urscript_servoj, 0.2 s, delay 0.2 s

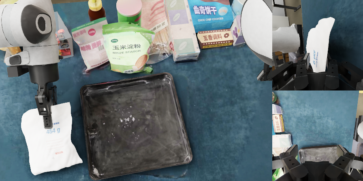R joints 1 -40 0 -154 -1 113 46, 328 -247 314, -1 -1 -100, -100 0 1, 85. L joints 28 31 -29 -124 12 96 -146, 316 245 76, -81 2 -58, 58 -1 -81, 36. Camera 41 33 859, 40 -4 -92, -9 -100 0
servoj([0.0112, -0.7021, 0.0014, -2.6825, -0.0105, 1.9685, 0.8052]) # right
rq_move(0) # right
servoj([0.4862, 0.5413, -0.5078, -2.1693, 0.2051, 1.6776, -2.5519]) # left
rq_move(148) # left

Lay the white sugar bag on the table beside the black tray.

servoj([0.4485, 0.6314, -0.4816, -2.0463, 0.2220, 1.6434, -2.5559]) # left
rq_move(0) # left
